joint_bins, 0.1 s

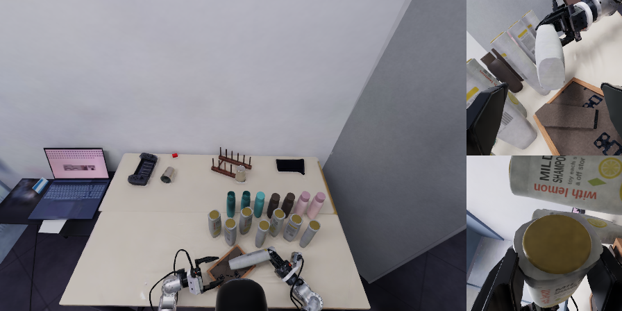R joints -7 -4 -35 -6 94 73 14, 275 -125 123, 75 63 21, 24 4 -97, 43. L joints -2 31 5 -9 -17 -32 -71, 217 74 125, 25 -97 -2, -79 -19 -58, 77. Camera -43 44 1009, 69 -4 -72, -4 -100 2

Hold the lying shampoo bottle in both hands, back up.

129 128 128 128 128 128 128 46 128 128 128 128 128 128 128 234
